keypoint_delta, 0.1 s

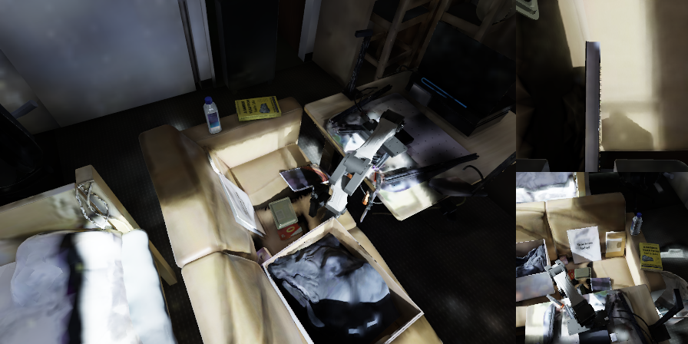R 274 1145 757, -64 21 74, 0 -96 28, 8. Camera 877, 0 81 59, 100 0 0

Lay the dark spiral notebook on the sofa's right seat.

R497498490490483497492499492
